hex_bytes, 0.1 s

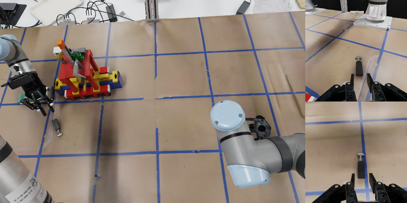R 263 730 156, 37 93 -1, -3 0 -100, 35. L -483 746 302, 37 60 -71, -89 0 -45, 32. Camera 797, -5 91 41, 100 6 0

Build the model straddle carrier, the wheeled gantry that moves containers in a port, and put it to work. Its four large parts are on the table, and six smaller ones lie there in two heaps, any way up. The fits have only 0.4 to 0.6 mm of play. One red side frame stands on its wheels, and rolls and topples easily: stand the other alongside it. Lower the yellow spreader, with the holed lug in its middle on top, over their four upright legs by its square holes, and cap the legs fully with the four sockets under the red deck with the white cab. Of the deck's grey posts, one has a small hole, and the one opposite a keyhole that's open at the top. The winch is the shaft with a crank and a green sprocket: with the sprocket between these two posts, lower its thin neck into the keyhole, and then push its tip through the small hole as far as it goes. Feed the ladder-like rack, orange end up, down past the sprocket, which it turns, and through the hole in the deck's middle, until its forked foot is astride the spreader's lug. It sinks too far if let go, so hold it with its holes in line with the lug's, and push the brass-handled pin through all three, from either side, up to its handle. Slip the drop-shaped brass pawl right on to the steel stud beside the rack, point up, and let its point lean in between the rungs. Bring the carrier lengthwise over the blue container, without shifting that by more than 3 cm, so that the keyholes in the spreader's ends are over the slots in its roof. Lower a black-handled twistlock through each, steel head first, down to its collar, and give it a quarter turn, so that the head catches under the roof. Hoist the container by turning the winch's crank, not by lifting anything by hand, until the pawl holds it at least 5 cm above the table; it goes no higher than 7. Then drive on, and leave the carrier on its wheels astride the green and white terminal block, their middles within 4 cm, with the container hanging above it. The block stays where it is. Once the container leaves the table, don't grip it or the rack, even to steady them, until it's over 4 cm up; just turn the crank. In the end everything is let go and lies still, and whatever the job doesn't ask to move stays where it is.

7FF7FC8608008008009947FF800805800800800A0F
